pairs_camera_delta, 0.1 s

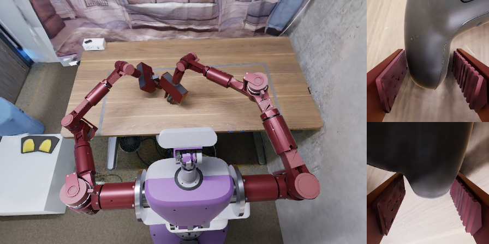R -85 -137 1211, -26 42 87, 71 70 -13, 41. L -144 -235 1264, 60 17 78, 21 91 -36, 41. Camera 1037, -1 -46 -89

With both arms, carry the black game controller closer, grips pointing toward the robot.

R: position x=+0 y=-2 z=-5 rotation rx=-0.3 ry=-0.2 rz=+0.1 grip=-41 | L: position x=+0 y=-2 z=-4 rotation rx=+0.0 ry=+0.0 rz=-0.1 grip=-41
